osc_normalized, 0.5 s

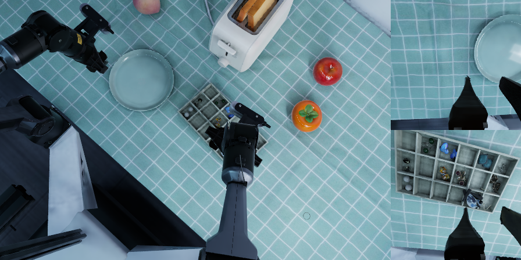R 263 -124 91, 1 0 -100, 14 -99 0, 52. L 214 289 122, 23 -1 -97, -4 -100 0, 49. Camera 113 -146 1030, 14 13 -98, 66 -75 -1

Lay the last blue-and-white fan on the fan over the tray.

[-0.346, -0.587, 0.113, 0.042, -0.244, 0.026, -0.06, 0.000, 0.000, 0.000, 0.000, 0.000, 0.000, 0.00]
